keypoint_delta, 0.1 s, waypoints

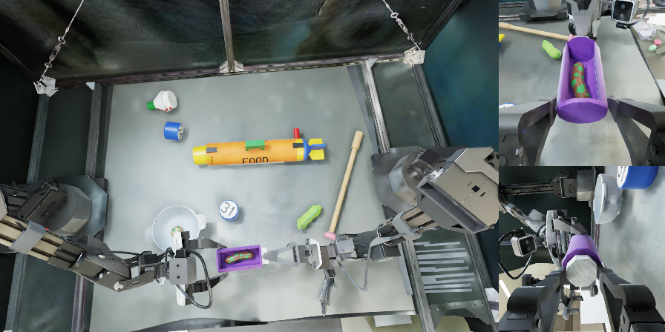R 33 729 23, -99 4 -12, 4 100 2, 36. L -72 733 13, 89 45 12, 10 6 -99, 52. Camera 835, -1 95 32, 100 1 0

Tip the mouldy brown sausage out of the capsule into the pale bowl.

R499499500499484502500516501 L499501501500497515504499481
